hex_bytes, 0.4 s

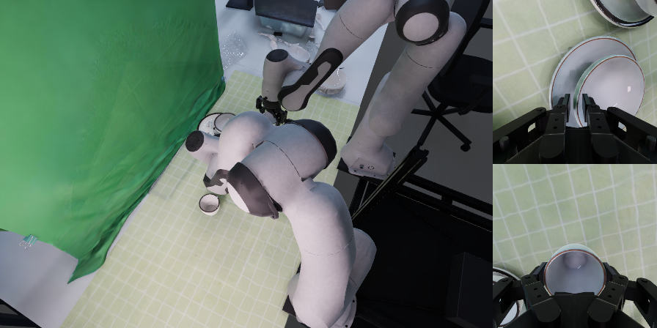R 101 950 783, 0 100 0, 78 0 -63, 70. L -62 1011 593, 29 92 27, 65 -40 65, 17. Camera 1061, 0 86 51, 100 0 0

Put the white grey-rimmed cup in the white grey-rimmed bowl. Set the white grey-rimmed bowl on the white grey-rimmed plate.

6CF7F47BA800800800A6B7FB8047EB8027FC801B51
